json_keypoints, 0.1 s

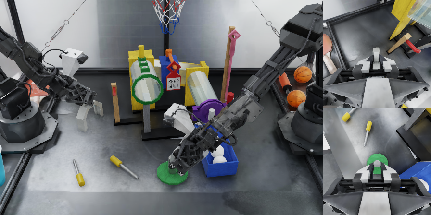R -160 -17 51, 25 51 -82, 89 -45 -1, 22. L 72 262 104, 60 -32 -73, -45 -89 2, 16. Camera -830 7 729, 81 1 -59, 1 -100 0
{"right": {"points": [-190.7, -78.2, 149.9, -178.9, -7.3, 51.6, -141.7, -26.3, 51.2]}, "left": {"points": [-0.4, 300.5, 191.5, 63.6, 245.8, 104.1, 79.7, 277.9, 103.2]}}

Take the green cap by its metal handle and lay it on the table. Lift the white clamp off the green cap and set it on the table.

{"right": {"points": [-190.8, -78.7, 148.3, -169.3, -13.3, 49.5, -151.4, -22.4, 49.4]}, "left": {"points": [-0.3, 302.9, 186.6, 69.1, 256.9, 99.6, 78.2, 274.7, 99.7]}}
